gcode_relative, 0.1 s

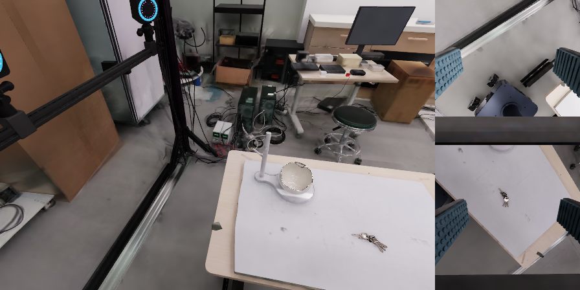R 357 -494 473, 32 -1 -95, 60 -77 21, 84. L 351 496 466, 30 -1 -95, 62 -76 20, 84. Base. Camera 105 1 753, 75 -1 -66, -2 -100 0

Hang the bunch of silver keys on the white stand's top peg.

M100 (base) 2.1 -1.2 0.6
